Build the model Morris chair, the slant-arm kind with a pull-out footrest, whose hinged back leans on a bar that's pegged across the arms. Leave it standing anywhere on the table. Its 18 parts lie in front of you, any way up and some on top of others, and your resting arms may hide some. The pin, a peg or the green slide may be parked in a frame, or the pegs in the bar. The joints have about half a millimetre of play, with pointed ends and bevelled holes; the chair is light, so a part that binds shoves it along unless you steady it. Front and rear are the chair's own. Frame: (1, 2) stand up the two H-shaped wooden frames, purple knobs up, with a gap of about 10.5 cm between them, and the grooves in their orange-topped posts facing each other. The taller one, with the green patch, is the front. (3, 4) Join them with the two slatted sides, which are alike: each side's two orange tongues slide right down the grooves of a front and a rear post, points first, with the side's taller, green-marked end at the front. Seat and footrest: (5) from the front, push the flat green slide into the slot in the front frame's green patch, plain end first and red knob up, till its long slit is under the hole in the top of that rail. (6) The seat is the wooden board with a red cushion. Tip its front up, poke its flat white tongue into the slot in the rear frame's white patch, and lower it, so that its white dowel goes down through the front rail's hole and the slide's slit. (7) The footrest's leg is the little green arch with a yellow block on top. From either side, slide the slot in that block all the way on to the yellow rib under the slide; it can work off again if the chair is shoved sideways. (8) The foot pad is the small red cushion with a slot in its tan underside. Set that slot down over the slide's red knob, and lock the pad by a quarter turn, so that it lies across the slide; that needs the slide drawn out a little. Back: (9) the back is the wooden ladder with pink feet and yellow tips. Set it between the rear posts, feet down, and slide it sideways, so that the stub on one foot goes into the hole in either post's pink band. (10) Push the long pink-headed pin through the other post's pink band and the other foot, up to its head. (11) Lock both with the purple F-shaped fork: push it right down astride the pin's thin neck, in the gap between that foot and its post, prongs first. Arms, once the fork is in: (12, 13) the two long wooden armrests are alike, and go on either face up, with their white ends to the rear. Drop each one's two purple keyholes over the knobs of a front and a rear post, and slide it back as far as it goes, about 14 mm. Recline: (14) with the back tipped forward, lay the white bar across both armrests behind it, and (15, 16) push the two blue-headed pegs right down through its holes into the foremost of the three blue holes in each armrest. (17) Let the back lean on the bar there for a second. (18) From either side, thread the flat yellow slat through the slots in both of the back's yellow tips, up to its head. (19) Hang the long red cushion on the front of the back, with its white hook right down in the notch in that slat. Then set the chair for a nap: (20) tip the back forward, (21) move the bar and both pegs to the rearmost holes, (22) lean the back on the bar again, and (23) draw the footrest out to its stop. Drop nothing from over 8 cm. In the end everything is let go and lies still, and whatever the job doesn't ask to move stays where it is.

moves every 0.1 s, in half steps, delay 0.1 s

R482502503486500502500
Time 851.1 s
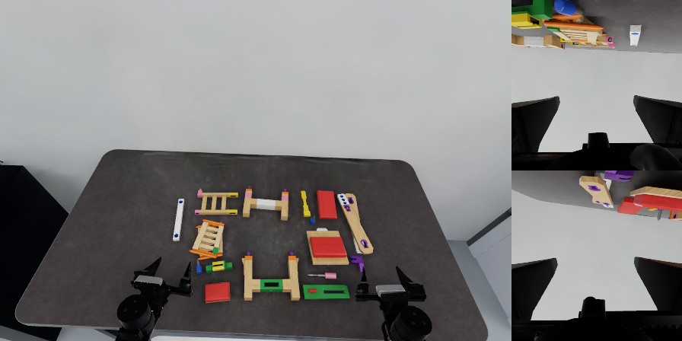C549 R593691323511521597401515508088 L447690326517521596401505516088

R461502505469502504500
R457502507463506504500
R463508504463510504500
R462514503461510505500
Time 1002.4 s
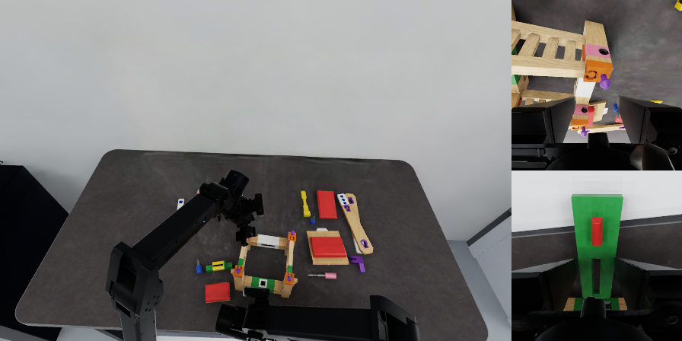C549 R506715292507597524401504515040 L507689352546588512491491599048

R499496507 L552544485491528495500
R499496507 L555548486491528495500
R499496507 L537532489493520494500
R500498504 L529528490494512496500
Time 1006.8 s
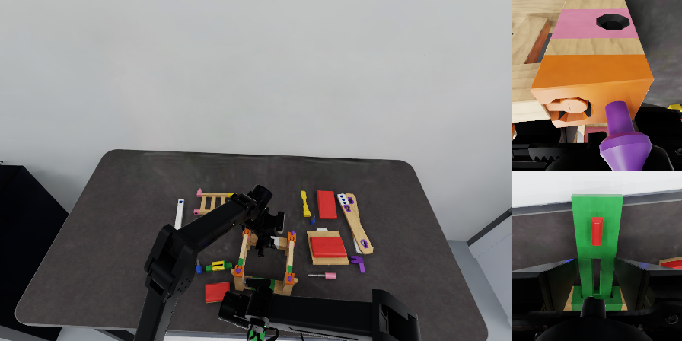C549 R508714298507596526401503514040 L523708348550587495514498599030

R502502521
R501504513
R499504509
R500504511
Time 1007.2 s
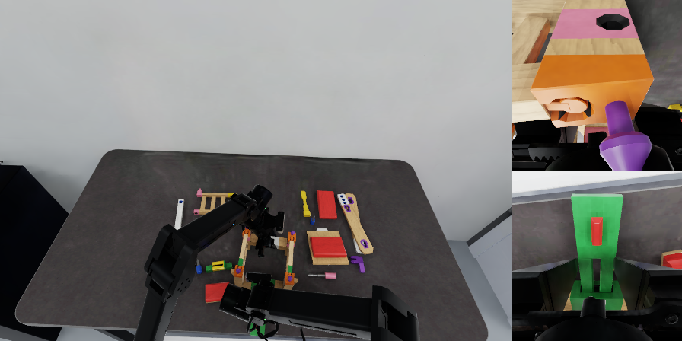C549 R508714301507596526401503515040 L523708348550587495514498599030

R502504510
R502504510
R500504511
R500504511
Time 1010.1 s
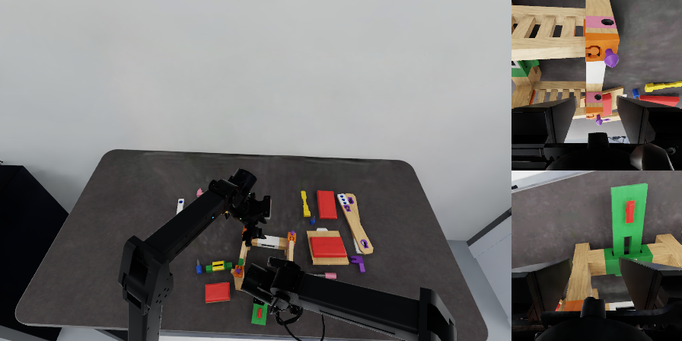C549 R522701304507597521404501528052 L512687349553585503505493600046

R546488479488518503500 L451490507502486506500
R543490484491518504500 L447490509504484505500
R553490483490524506500 L434490508504480505500
R567484484488528507500 L419482514508476503500
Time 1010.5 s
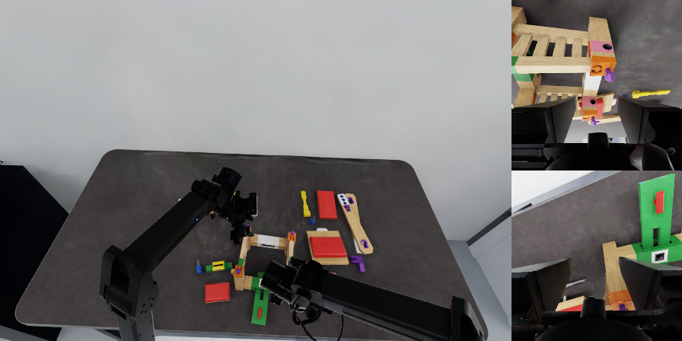C549 R532699302507599515409500540052 L502683350551585510496491600046

R540490486489518505500 L449492512506484504500
R537494489488518503500 L449498508506484504500
R546494490487522505500 L434500508506480504500
R559490491487528505500 L417492513508476503500
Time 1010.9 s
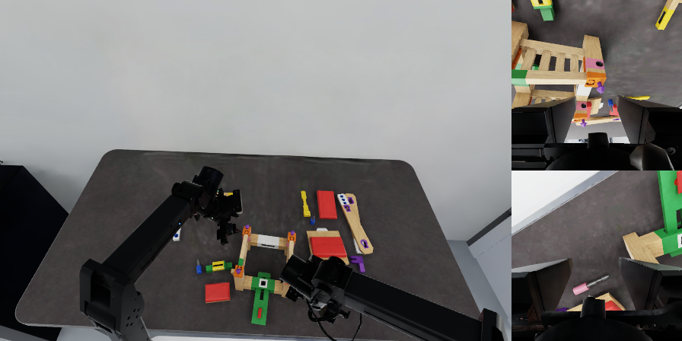C549 R542696300505599509415500553052 L491680351549585518485488598046

R537494491491518504500 L446498511506484504500
R531498496489516505500 L447502509506484504500
R538498502488522507500 L433502510508480503500
R547494504488526507500 L415498513508476503500
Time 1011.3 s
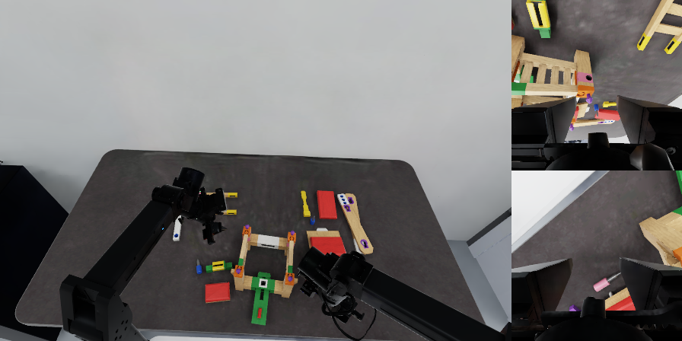C549 R550695301503600504424500564052 L480678352547584527474484595046

R528496499491514504500 L445500509506484504500
R524498505489514505500 L447504507506484504500
R528500515488520507500 L432504508508482503500
R534500521488524507500 L416502511508476503500
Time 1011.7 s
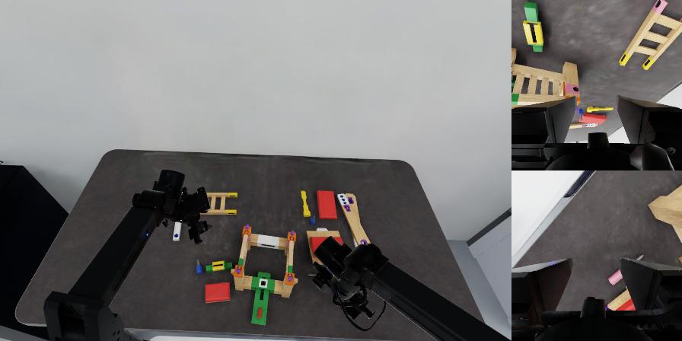C549 R558695303501600498433502574052 L469677353543583536463481591046

R519498510492514506500 L447502509505486502500
R513500516490514506510 L448504506505486502500
R516502528488520507510 L434504508508482503500
R523504536488524507505 L418504510510478503500
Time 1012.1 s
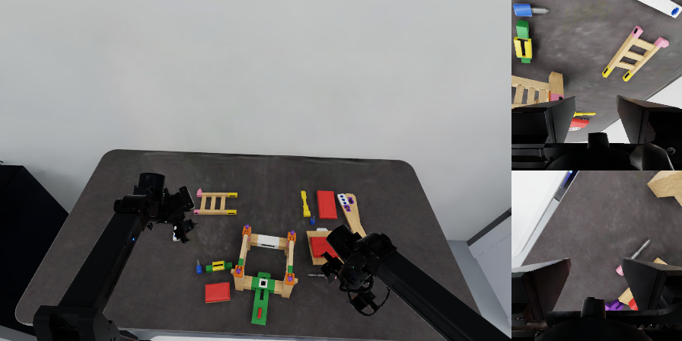C549 R563695308498600493444504582059 L457677355539582543452478585046

R512502519492514507500 L447504507505486502500
R508504531490518508525 L480504504503494503500
R510508552487526510525 L496504502
R512510549489524509514 L496504502
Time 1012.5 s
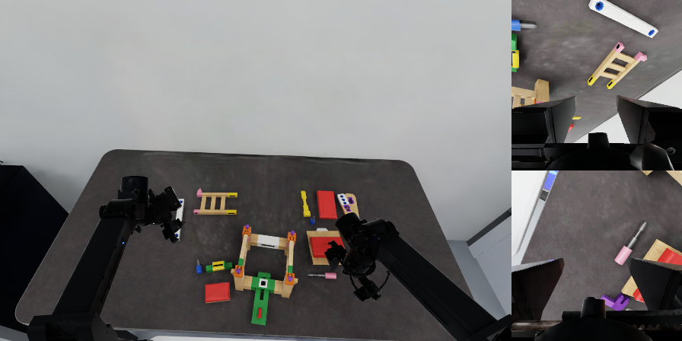C549 R566696315493599488455508589078 L449677356535580549446475580046

R505510550490522508500 L494506500
R501512560489526509500 L494506500
R502516562489528509500 L494506500
R501518560489528509500 L494506500
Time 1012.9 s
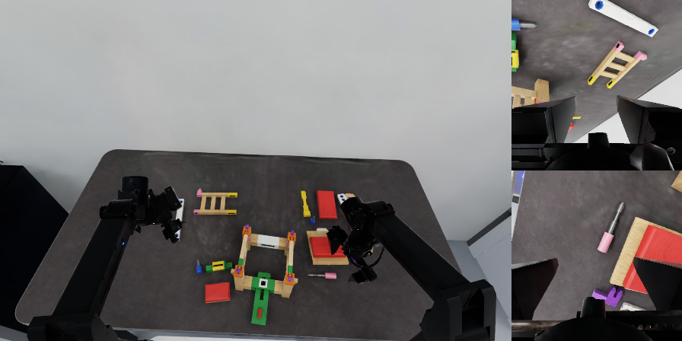C549 R569699327487598484469512594086 L450677356535580549446474580046

R498520564489526509500 L494506500
R497522562489526509500 L494506500
R496514538490520506500 L494504500
R495514530490516506500 L494504502
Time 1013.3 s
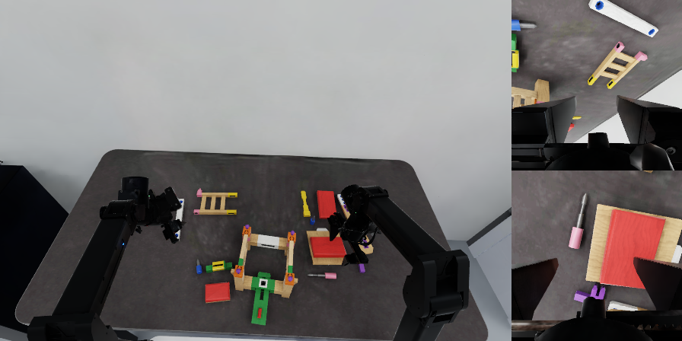C549 R570703339481596482483515597086 L449677355535580549446474580046

R494518526492514506500 L496502502
R495522526492514506500 L496502502
R496516521493512505500 L496502500
R497512519493510505500 L496502500
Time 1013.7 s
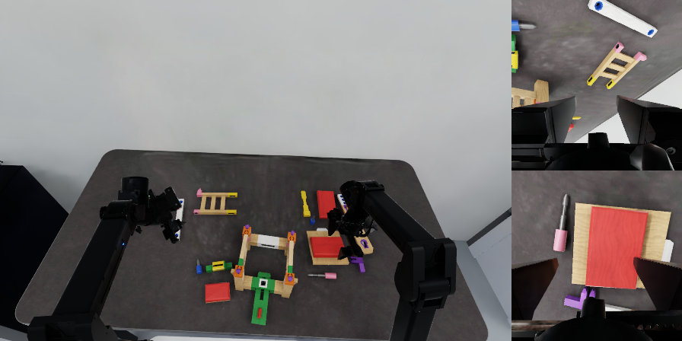C549 R569706345478595480491518598086 L449677356534580549446474580046

R495510513495508504500 L496502500
R495510509495508504500 L496502502
R495510509495508504500 L496504500
R496510510495508504500 L496502500
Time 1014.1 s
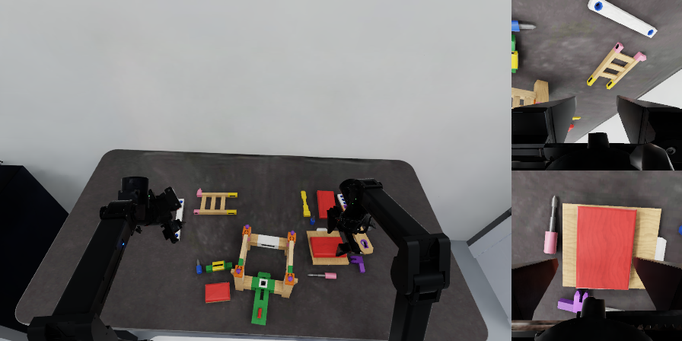C549 R569708348476595480494519598086 L449677356534580549446474580046

R496510510495506504500 L496502502
R496508506495506504500
R496504502495504504500
R497502497495502504500
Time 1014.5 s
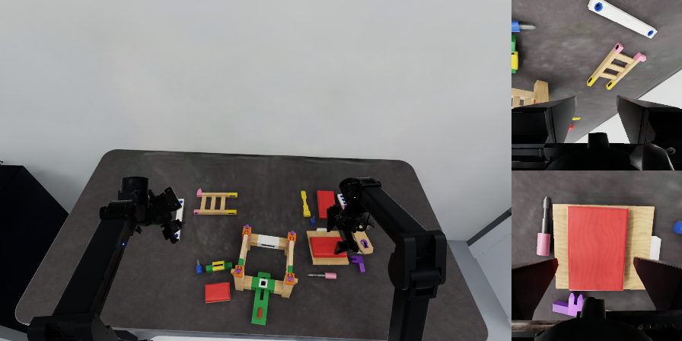C549 R569710350475595480496520598086 L449677355534580549446474580046

R496502495
R496502495
R496502495
R496502495
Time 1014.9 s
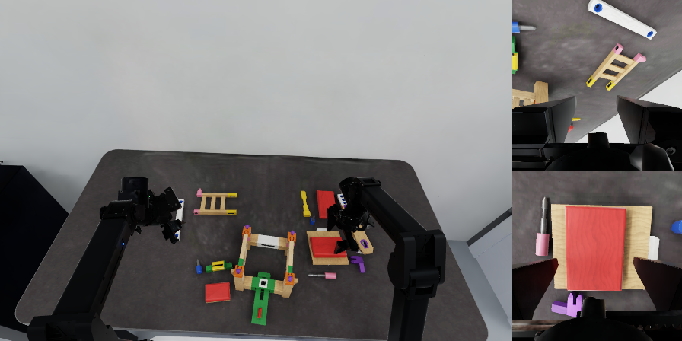C549 R569710351475595480497520598086 L449678356534580549446474580046

R495502493
R495502493
R495502493
R495502493
R497502493
R498502494
hold
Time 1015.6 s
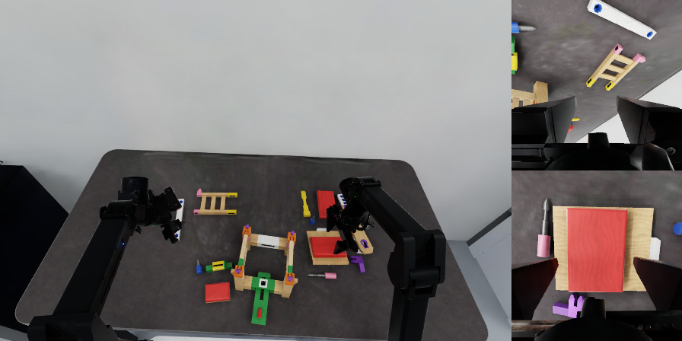C549 R569710350474594479497521598086 L449678356534580549446474580046

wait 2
R495520498500502500500
R488538496
R487540499
R487532501
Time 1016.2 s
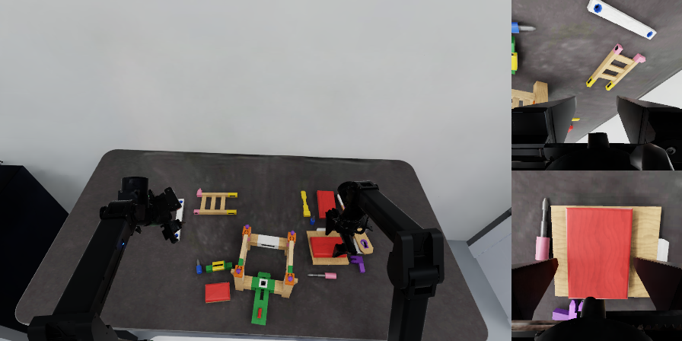C549 R568714349474594478497522597086 L449678356534580549446474580046

R492518501
R497508503
R500502504500502500460
R499502503500502500460
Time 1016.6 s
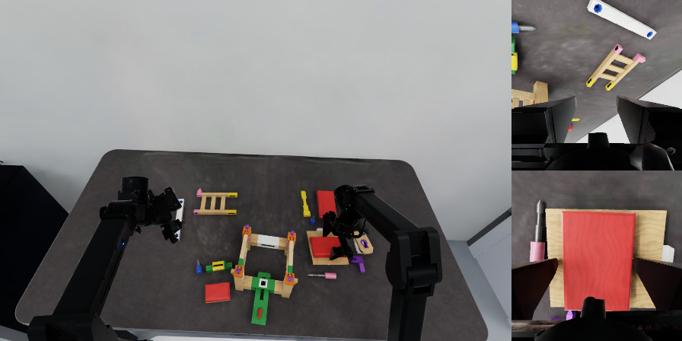C549 R567717349474594478497522598080 L449678356534580549446474580046

R499502503502502499460
R499502503502502499460
R499502503502502499460
R496470502
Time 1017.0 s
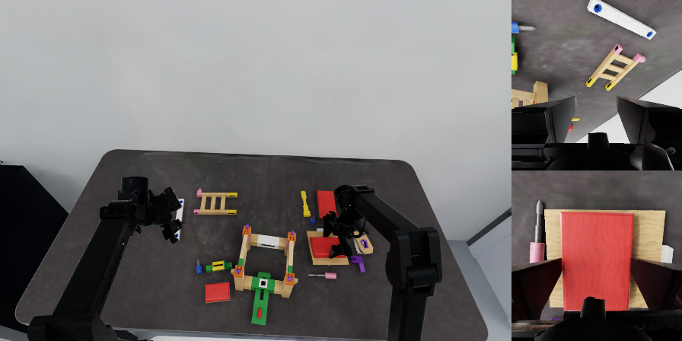C549 R567717349474594478498522598074 L449678356534580549446474580046

R495438498
R478406488503504503490
R463390478505508507490
R447392472504512509490
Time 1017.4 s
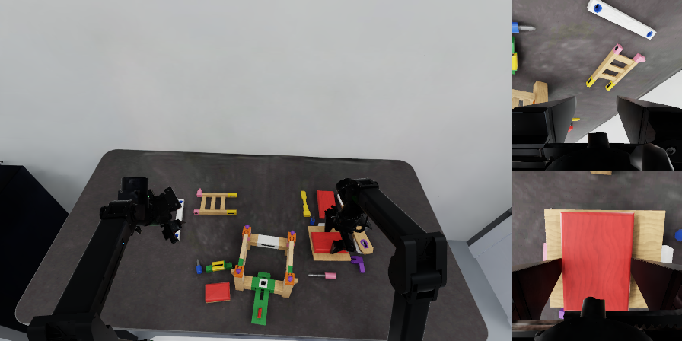C549 R566706348474595481499520598074 L449678356534580549446474580046

R434398466505512511490
R428406462505512513490
R423408460503514514490
R416416459502514516490
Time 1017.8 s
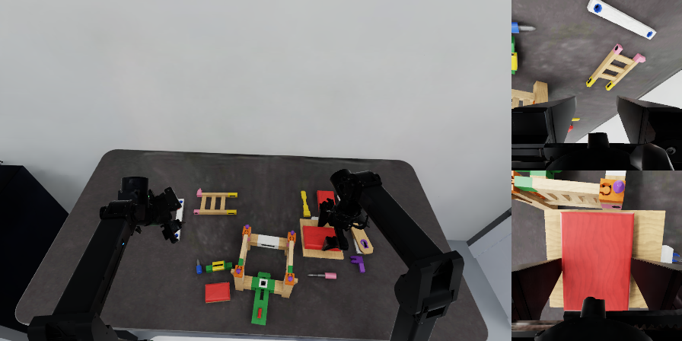C549 R553688342468594486503516599074 L449678356534580549446474580046

R413424456501514519490
R417444461501512519490
R423460465499512518490
R428472471499510518490
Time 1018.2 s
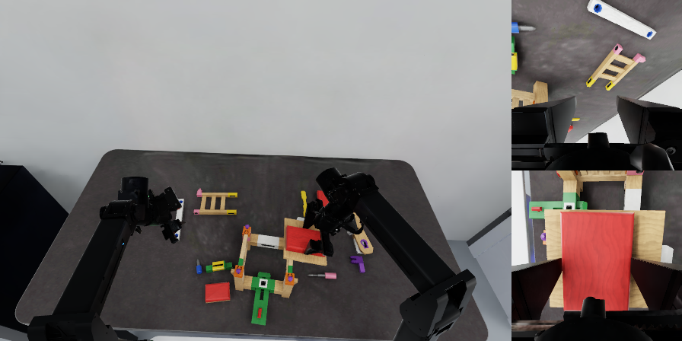C549 R538676334459591488508516598074 L449678356534580549446474580046

R426484472499508518490
R422494473499508520490
R428500478499508518490
R447494487502506514490
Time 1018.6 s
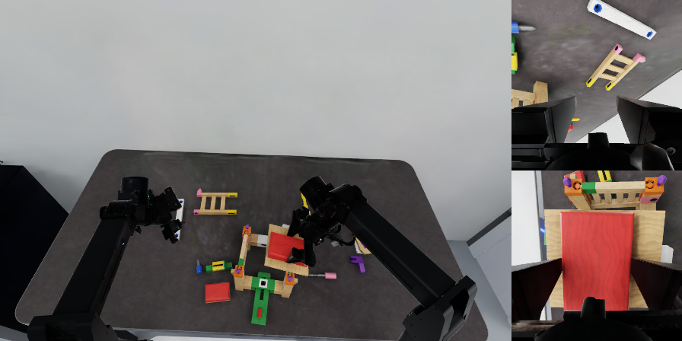C549 R526676328453587488511519598074 L449678356534580549446474580046

R461500494501504513490
R465508495502502510490
R465512495500502511490
R471506497502502510490
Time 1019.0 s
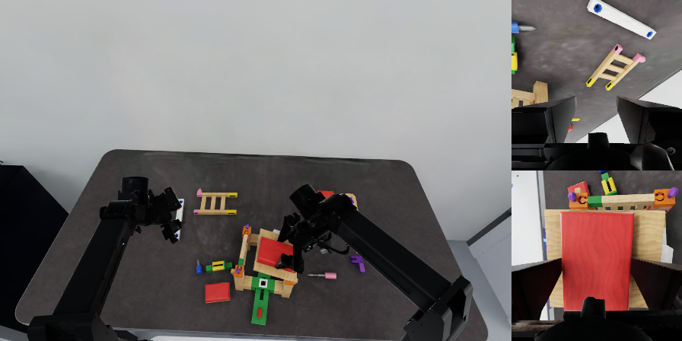C549 R520680326450586489513520597074 L449678356534580549446474580046

R473500498502500510490
R476496499502500510490
R478496498502500510490
R478500498502500510490
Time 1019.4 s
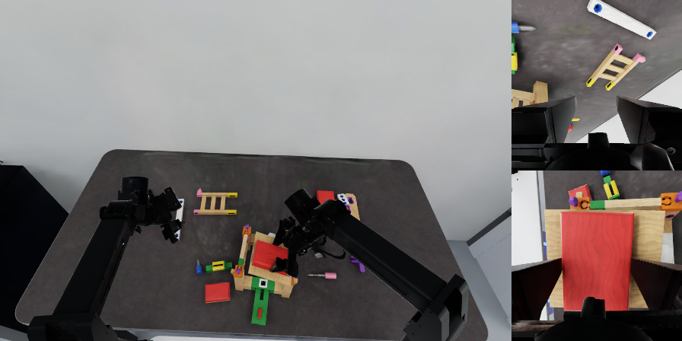C549 R517682325448585489514521597074 L449678356534580549446474580046

R477504501501500508490
R480504499500500506490
R485496500502500506490
R488490503502500506490
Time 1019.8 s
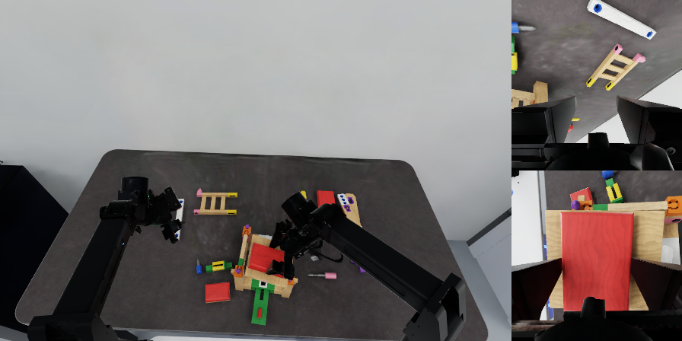C549 R514684324447584488513522597074 L449678356534580549446474580046

R491490504502500506490
R493490503502500506490
R493490503502500506490
R493490503502500506490
R493490503502500506490
R493490503502500506490
R494490502
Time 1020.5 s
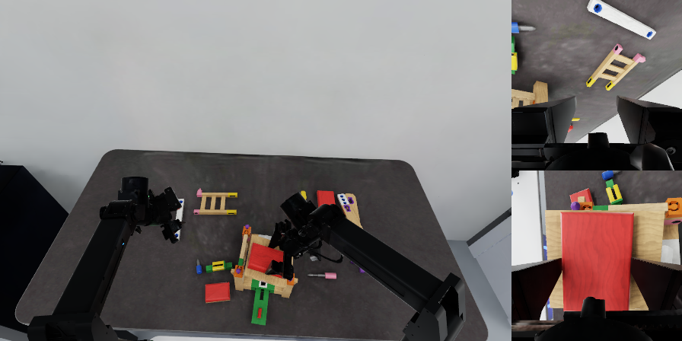C549 R514684324447584489513521597074 L449678356534580549446474580046

R496490500
R496494500
R497494499
R496494500
R496494500
R497494499
R497494499
R497494499
R496494500
R496494500
R498496501
R498496501
R498496501
R498496501
R498496501
R497496499
hold
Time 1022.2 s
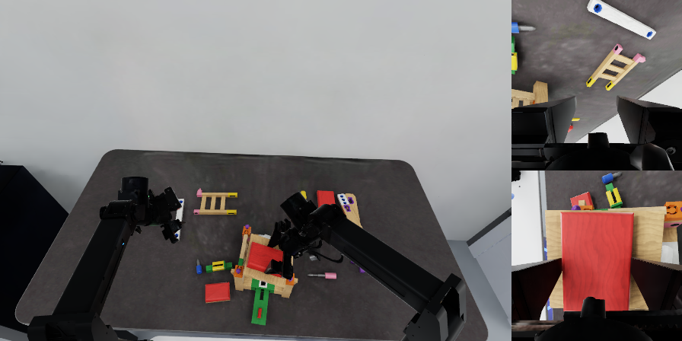C549 R513683324445583489513521597074 L449678356534580549446474580046

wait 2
R498510505502498506490
R497522510505498511490
R497540510503498507490
R496548506
R498548501500498494490
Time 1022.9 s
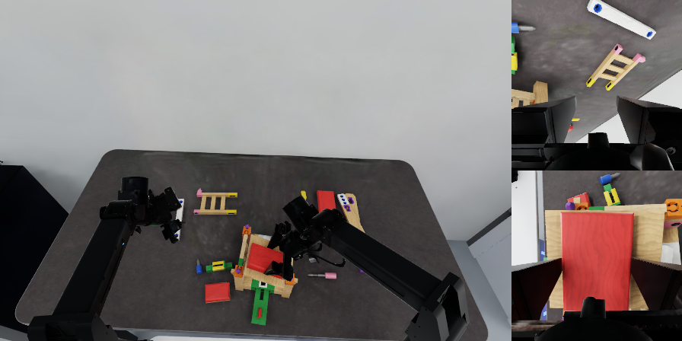C549 R513688325442581490512521597074 L449678356534580549446474580046

R502548499497496486490
R504532500499498487490
R504526500497496477490
R502524499495494467490
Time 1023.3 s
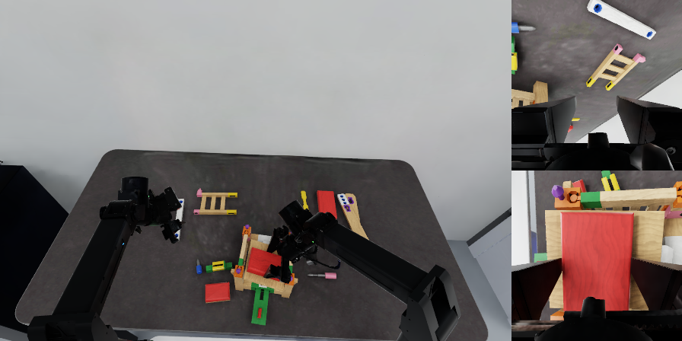C549 R513695325447584488512522597074 L449678356534580549446474580046

R505532496493492462490
R508534494493492462490
R511524495496494474490
R512520497497498486490
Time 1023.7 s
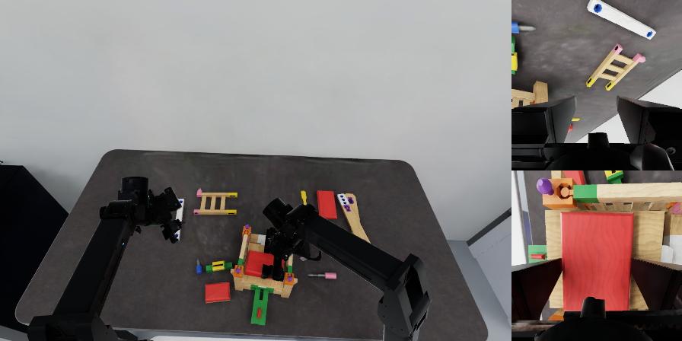C549 R512698326464592483512522597074 L449678356534580549446474580046

R508520499498498494490
R505524502
R505524502
R502514499498500496490
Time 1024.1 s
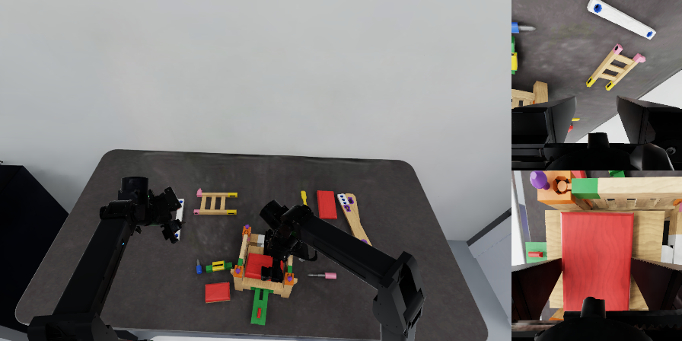C549 R512701325467593482511523597074 L449678356534580549446474580046

R502508495497502497490
R502506495
R502506495
R504506494
